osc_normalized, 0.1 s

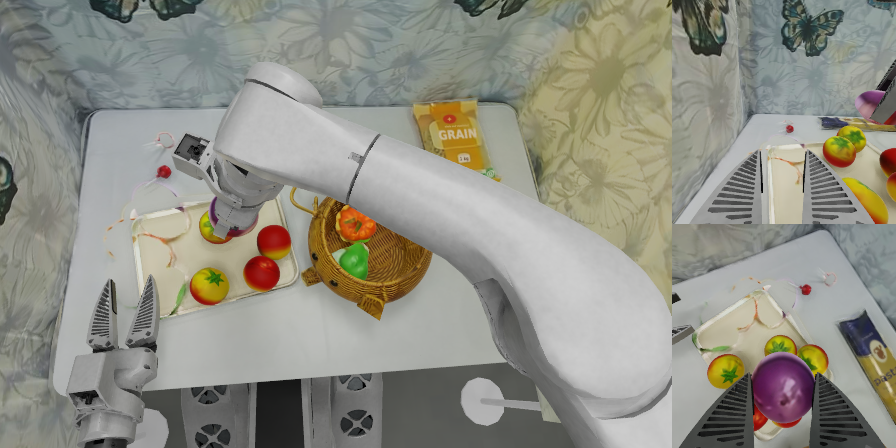R 584 61 157, 17 23 -96, 90 -44 6, 79. L 471 233 114, 96 5 -28, 6 -100 1, 56. Camera 297 -37 829, 35 -11 -93, -8 -99 9

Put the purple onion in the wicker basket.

[-0.039, -0.191, 0.041, -0.075, 0.051, 0.012, 0.00, 0.125, -0.017, -0.025, -0.008, 0.068, 0.033, 0.09]
